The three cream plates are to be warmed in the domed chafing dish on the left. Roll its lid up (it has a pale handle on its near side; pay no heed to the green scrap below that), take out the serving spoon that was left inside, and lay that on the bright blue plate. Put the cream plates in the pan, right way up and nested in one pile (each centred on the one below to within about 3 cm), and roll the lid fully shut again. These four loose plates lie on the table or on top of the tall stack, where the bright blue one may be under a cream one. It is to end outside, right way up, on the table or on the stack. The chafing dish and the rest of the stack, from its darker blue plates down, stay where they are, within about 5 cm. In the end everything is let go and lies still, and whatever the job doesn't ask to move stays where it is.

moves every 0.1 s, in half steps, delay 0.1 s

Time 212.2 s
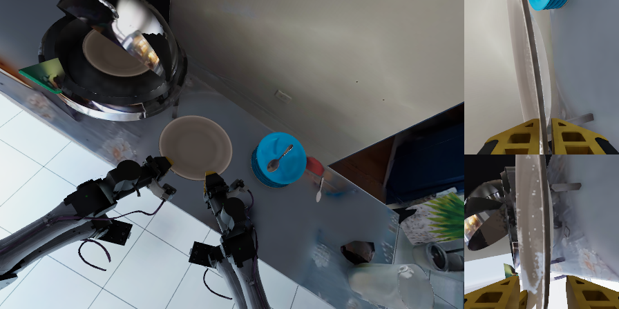C562 R530682305467532589511595470029 L500682315573536559473593476004

R547478439496514499500 L503492501
R567490456489526498500 L501492502
R564508472482528496500 L501496502
R571512480482532496500 L473486507501488497497
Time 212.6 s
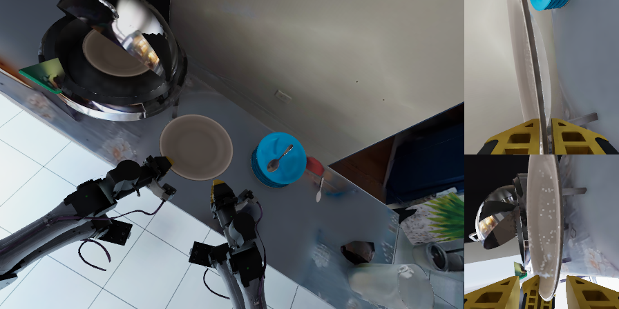C562 R536675298472528592508596473029 L501682315573534559473594479004

R567510481484532497500 L444476515499478498497
R574506483485536499500 L420466519499468498497
R574502483487536498500 L403464521498462501497
R574500483487536500500 L402474517495460504497
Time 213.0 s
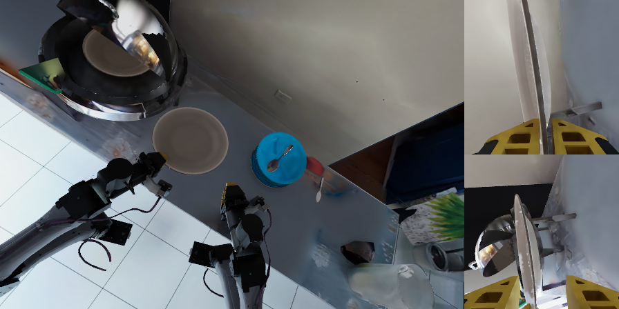C562 R547675297489533594504594467029 L494676317569530566478595480004

R571502484487536500500 L401490519489460506497
R544508487487522500500 L401500519487458506497
R516514492487508500500 L401504519486458507497
R502518495487502500500 L408504515487462506497
